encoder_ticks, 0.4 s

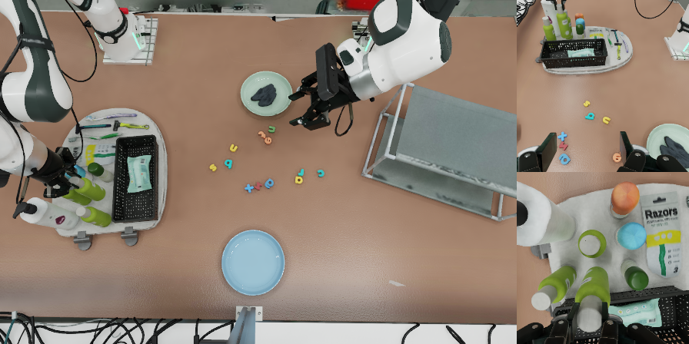R joints 4 17 0 -103 1 120 96, 633 -479 224, 0 0 -100, -100 4 0, 27. L joints -28 -1 -1 -122 -54 131 93, 476 111 342, -1 -72 -70, -100 0 1, 70. Camera 882 21 1035, -33 0 -95, 0 100 1
2092,2240,2044,878,2058,3418,3138,27,1728,2033,2040,664,1432,3536,3108,70

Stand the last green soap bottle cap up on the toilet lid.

2091,2257,2046,882,2057,3431,3118,0,1732,2009,2040,647,1452,3530,3099,69
